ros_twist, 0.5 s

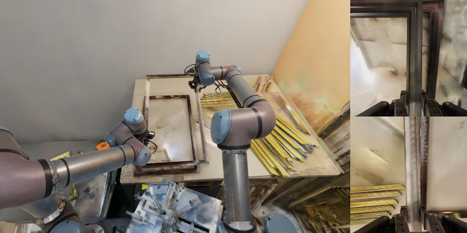R 836 -191 188, 23 0 -97, 2 100 0, 27. L 491 162 105, 23 0 -97, 0 100 0, 27. Camera -64 -16 940, 66 -1 -75, -3 -100 -2

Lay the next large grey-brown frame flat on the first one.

right_twist: {linear: {x: -0.004, y: 0.021, z: -0.053}, angular: {x: -0.01, y: 0.10, z: 0.00}}
right_gripper: {position: 0.000}
left_twist: {linear: {x: -0.009, y: 0.021, z: -0.019}, angular: {x: 0.01, y: 0.10, z: -0.01}}
left_gripper: {position: 0.000}
